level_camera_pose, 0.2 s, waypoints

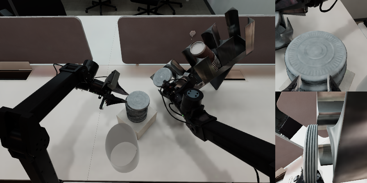R 119 513 437, -34 17 93, 63 77 9, 11. L -59 522 366, 91 40 -15, -17 1 -99, 35. Camera 733, -1 80 61, 100 1 0
R530628359466517593563577509011 L485630342591540485483501401035

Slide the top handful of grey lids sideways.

R535636361466517592563577510000 L489631342590541486485500401034
